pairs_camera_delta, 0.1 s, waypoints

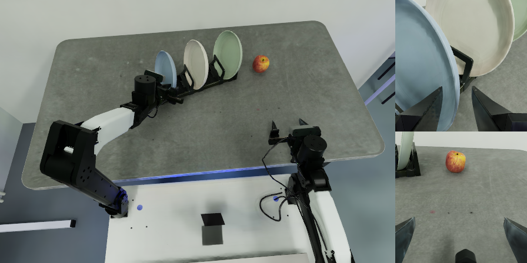R 319 -31 837, -8 -71 70, 100 -9 2, 94. L -92 -165 878, 44 -45 78, 89 37 -28, 30. Camera 831, -1 -46 -89

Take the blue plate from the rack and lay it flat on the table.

R: position x=+0 y=+0 z=+0 | L: position x=+1 y=-3 z=+3 rotation rx=+0.5 ry=+0.5 rz=+0.2 grip=-30
